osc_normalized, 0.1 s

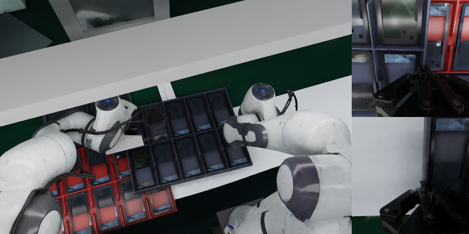R 345 -400 76, -4 -1 -100, 5 100 -1, 8. L 448 67 74, -4 2 -100, 2 100 2, 8. Camera 53 -33 1213, 35 -11 -93, -29 -96 0

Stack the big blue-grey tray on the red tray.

[-0.011, 0.148, 0.001, 0.004, 0.003, 0.000, 1.00, -0.017, 0.149, 0.001, 0.000, 0.000, 0.000, 1.00]
